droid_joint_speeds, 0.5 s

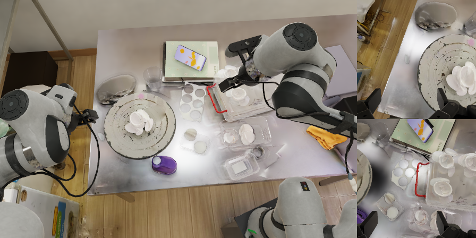R joints 70 -66 -56 -138 -55 104 37, 464 -337 350, 29 8 -95, 0 -100 -8, 90. L joints -13 -8 3 -129 -7 135 -7, 552 192 296, 22 -13 -97, 1 -99 14, 89. Camera 122 17 1100, 37 -16 -92, -39 -92 0

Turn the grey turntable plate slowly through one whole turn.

[0.00, 0.00, 0.00, 0.00, 0.00, 0.00, 0.00, 0.00, 0.00, 0.00, 0.00, 0.00, 0.00, 0.01, 0.00, 0.00]
